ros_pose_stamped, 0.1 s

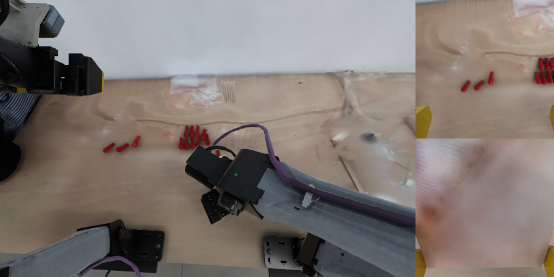R 114 -44 54, 1 -1 -100, 46 -89 2, 87. L 279 274 300, 46 0 -89, -1 -100 0, 93. Camera 53 2 555, 43 4 -90, 4 -100 -2
right_pose: {position: {x: 0.1145, y: -0.0444, z: 0.0544}, orientation: {x: 0.972, y: 0.236, z: 0.002, w: 0.008}}
right_gripper: {position: 0.0868}
left_pose: {position: {x: 0.2788, y: 0.2739, z: 0.2996}, orientation: {x: 0.971, y: -0.005, z: 0.238, w: 0.001}}
left_gripper: {position: 0.0930}

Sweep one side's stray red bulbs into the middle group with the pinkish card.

right_pose: {position: {x: 0.1050, y: -0.0032, z: 0.0573}, orientation: {x: 0.978, y: 0.209, z: 0.003, w: 0.000}}
right_gripper: {position: 0.0714}
left_pose: {position: {x: 0.2787, y: 0.2739, z: 0.2997}, orientation: {x: 0.971, y: -0.005, z: 0.238, w: 0.001}}
